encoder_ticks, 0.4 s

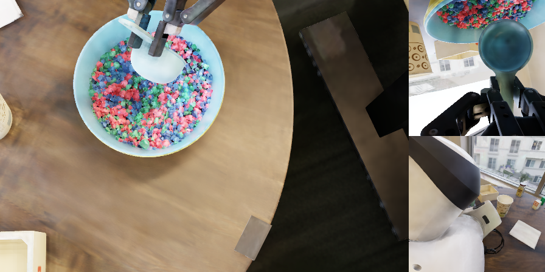R joints -8 -10 -12 -140 85 122 -116, 555 0 153, 60 70 -38, -70 69 17, 21. Camera 571 235 816, -6 -18 -98, -95 31 0
1962,1934,1916,452,3012,3433,727,21

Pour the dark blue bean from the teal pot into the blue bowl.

1966,1907,1999,496,2751,3564,1086,0
